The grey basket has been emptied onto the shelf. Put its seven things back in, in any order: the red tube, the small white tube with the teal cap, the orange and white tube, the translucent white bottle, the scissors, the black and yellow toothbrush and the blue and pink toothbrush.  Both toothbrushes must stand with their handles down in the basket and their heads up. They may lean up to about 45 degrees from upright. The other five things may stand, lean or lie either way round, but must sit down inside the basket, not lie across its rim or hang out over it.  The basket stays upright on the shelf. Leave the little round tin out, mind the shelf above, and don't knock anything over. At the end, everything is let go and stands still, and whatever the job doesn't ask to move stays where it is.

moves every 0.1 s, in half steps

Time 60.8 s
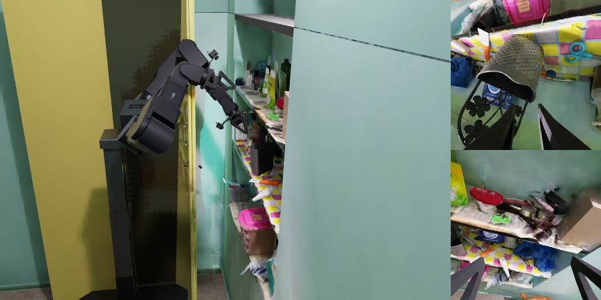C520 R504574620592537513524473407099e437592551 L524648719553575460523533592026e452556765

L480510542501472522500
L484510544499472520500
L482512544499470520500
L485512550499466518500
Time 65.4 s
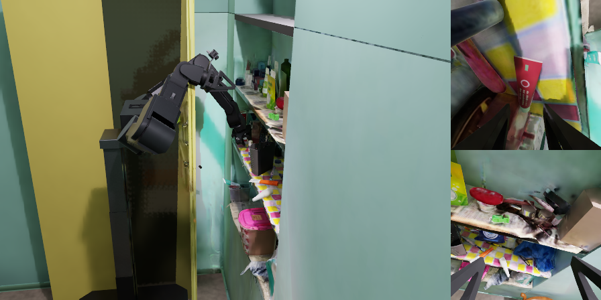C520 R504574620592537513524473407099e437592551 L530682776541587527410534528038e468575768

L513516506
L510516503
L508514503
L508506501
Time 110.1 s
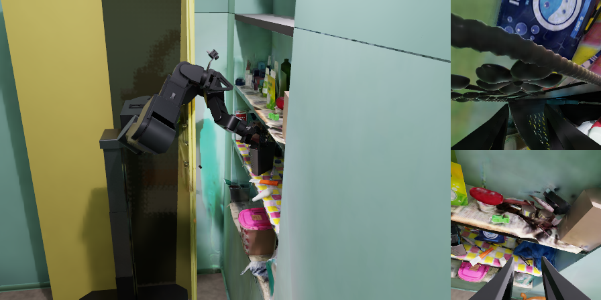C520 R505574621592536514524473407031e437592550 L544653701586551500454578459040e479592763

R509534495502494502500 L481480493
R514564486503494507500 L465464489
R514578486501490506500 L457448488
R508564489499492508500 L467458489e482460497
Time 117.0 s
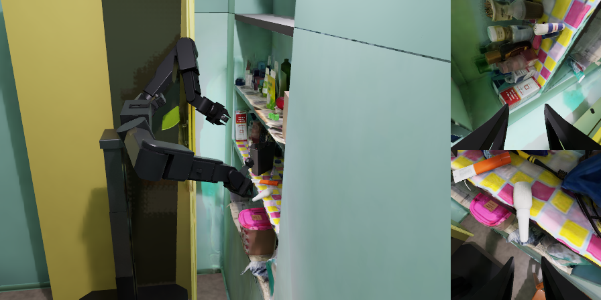C520 R522676615551572547568500427031e444606549 L502641749563558552447581475040e450553763

L497494508
L497492504
L498494502
hold
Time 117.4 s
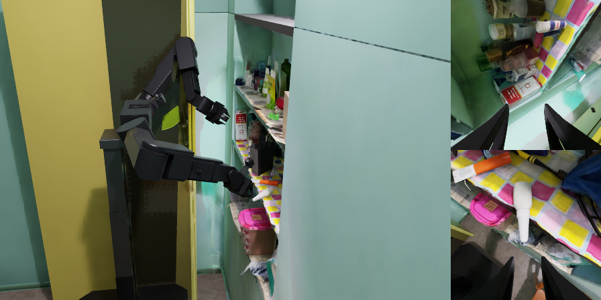C520 R522676615551572547568500427031e445606549 L501641749563557553447581475040e449552763

hold
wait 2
R510512514500498500500
R518524527
R512526526
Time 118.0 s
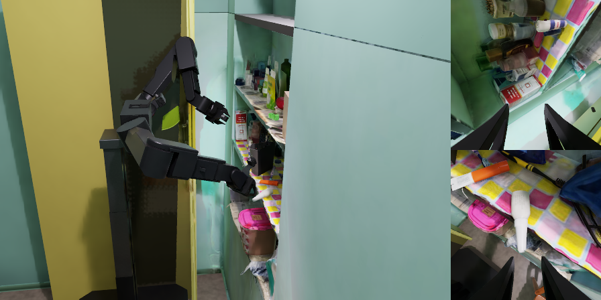C520 R526677617552570548569499427031e449605551 L501641749563557553447581475040e449552763

R503534523499494506500
R506534517
R508536517497496506500
R502528516497496504500e539486526
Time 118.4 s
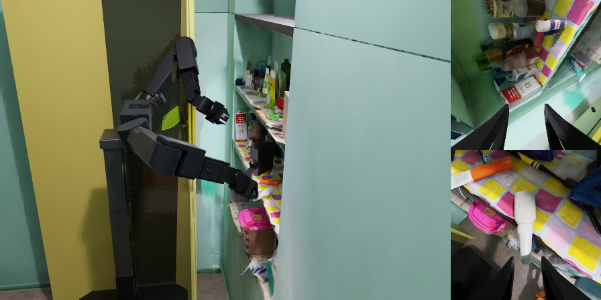C520 R528681621551571550570500428031e455604554 L501640749563557553447581475040e449552763

R505524511e533484523
R505518511
R510508512
R508512511
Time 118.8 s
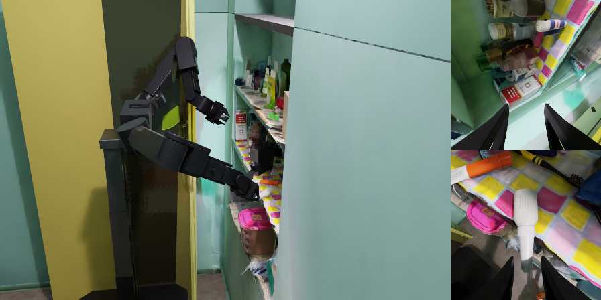C520 R529683622551571549570499429031e459602558 L501641749563557553447581475040e449552763

R507516511
R501520510e525492520
R497516508e520490515
R495510503495496503500
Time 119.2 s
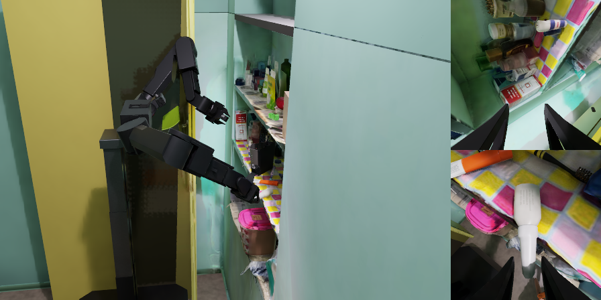C520 R529687623550572549570500429031e463601560 L501641749563557553447581475040e449552763

R501496504
R501498504
R499500506
R499500506
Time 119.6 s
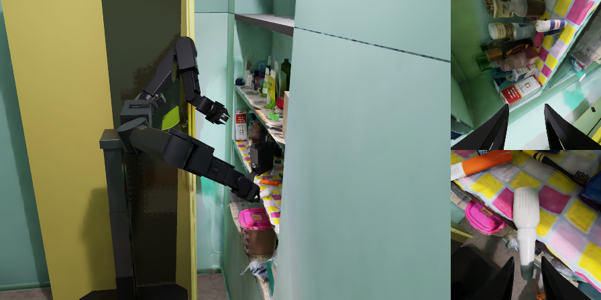C520 R530686623550572549570500429031e463601560 L501641749563557553447581475040e449552763

hold
hold
R500500500500500500469
R500500500500500500469
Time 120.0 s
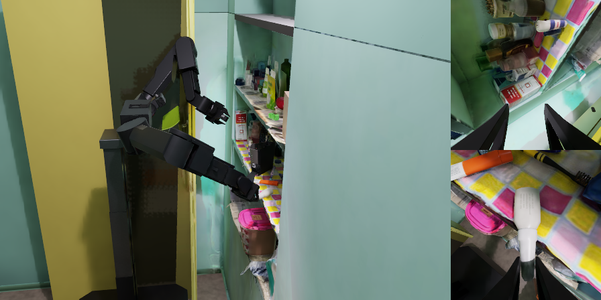C520 R530686623549572549571500429017e463601560 L501641749563557553447581475040e449552763

R500500500500500500483
R500500502500500500485
R500500502500500500485
R498500502502500500485
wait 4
R491490491
R484478484
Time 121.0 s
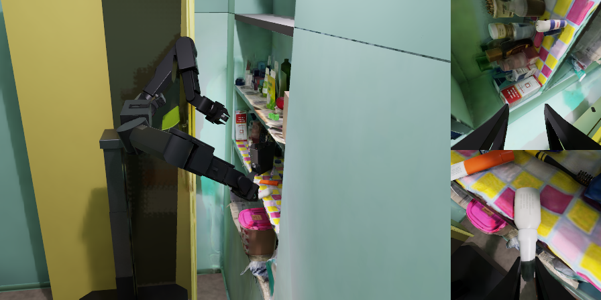C520 R529685623549572549571500429015e462600560 L501641749563557553447581475040e449552763

R488464484493496493490
R495460491484490488490
R501452510480484485490
R506444517476482482490
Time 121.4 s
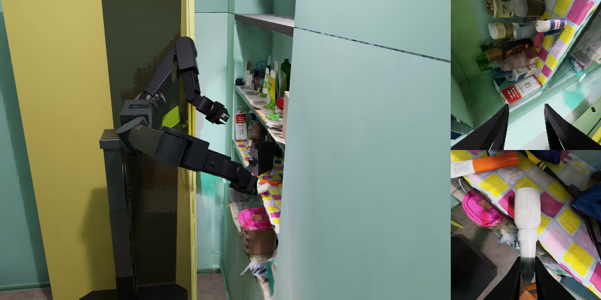C520 R529678621551575543575486436015e458597558 L501641749563557553447581475040e449552763

R509440521472482482490
R510438532470480482490
R507438535470478484490
R507438533472478484490
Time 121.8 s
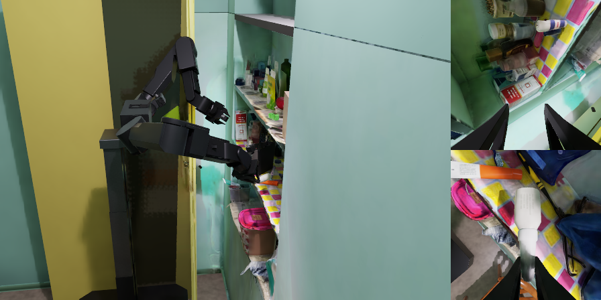C520 R531667625554577533580465451015e459590561 L501641749563557553447581475040e449552763

R507438533470478484490
R505440535470480486490
R503440539470478486490
R503442539468478485490
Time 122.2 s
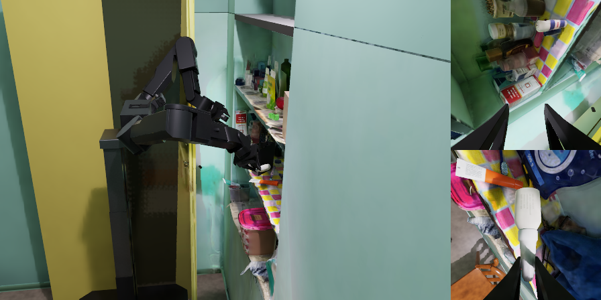C520 R532656631557579523581449472015e461581568 L501641749563557553447581475040e449552763

R503442539468480485490
R500444540467478487490
R498444542469476488490
R500442542470476486490e504454545
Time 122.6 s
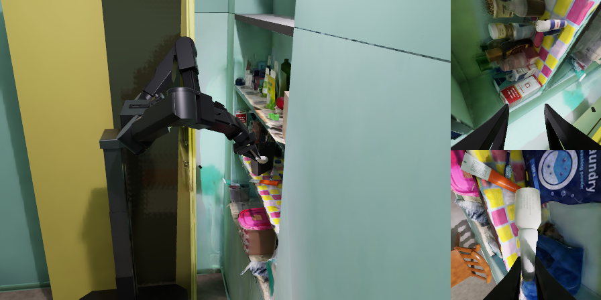C520 R532647637560579512580440497015e463570577 L501641749563557553447581475040e449552763

R500444544469478488490
R499446548469478488490
R499446548469476488490
R499446546471476488490
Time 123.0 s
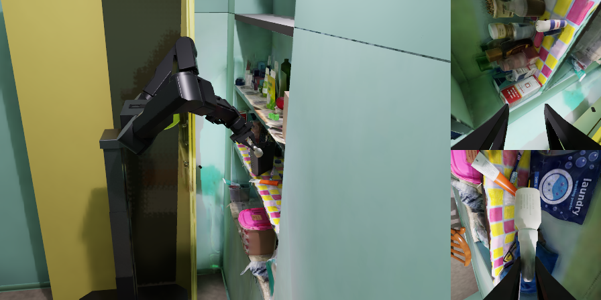C520 R530640646562579505576439524015e464561588 L501641749563557553447581475040e449552763

R502448545471476488490
R501452547471476488490
R501454549473476488490
R499456548473474488490
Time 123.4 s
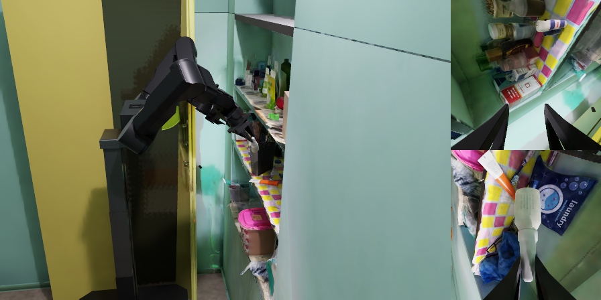C520 R528634654565576500566444549015e463554600 L501641749563557553447581475040e449552763

R499458550475472488490
R499462552475472488490
R499466552477472489490
R498468554479470491490
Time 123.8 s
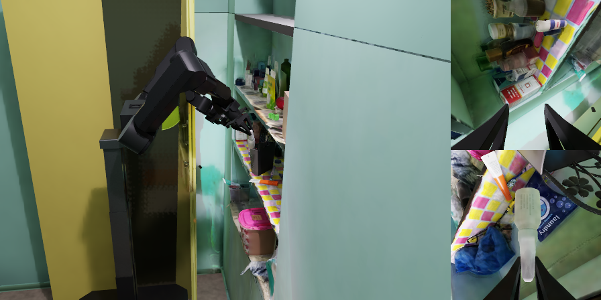C520 R526630663568573500551453571015e462549610 L501641749563557553447581475040e449552763

R499470552479470489490
R501472553480470487490
R498478554481468489490e508500525
R500480557483468490490e514504518
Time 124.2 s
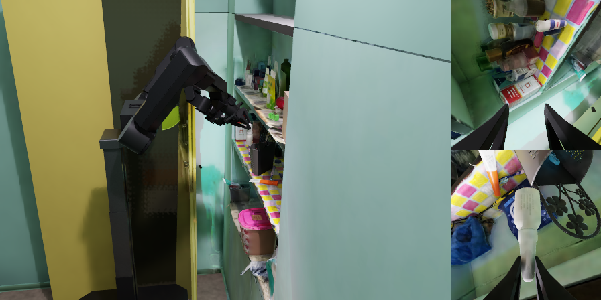C520 R525625672573568504530463588015e462547617 L501641749563557553447581475040e449552763

R504488559487468490490
R504502557483468490490
R502506557485466490490
R502508557487466490490e531520512
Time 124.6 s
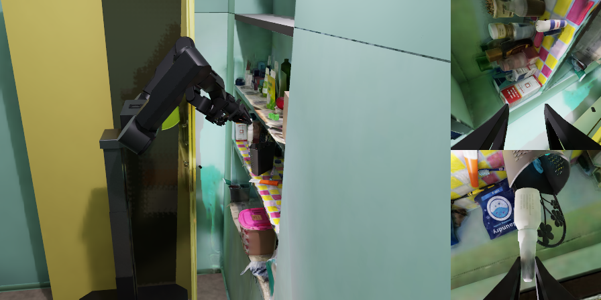C520 R527624683577562514505472596015e465548621 L501641749563557553447581475040e449552763

R502514555489468490490e537526509
R502518555493468491490
R499514536495478493490
R498514530497484495490
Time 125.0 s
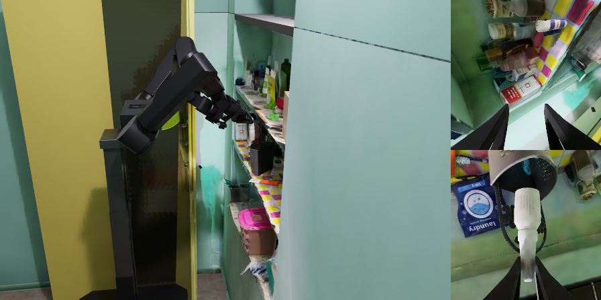C520 R529625690578558524486478596015e470552622 L501641749563557553447581475040e449552763

R500514530497482493490
R500518530497484495490e528524502
R499518522497488495490e529526498
R495512518500492500490
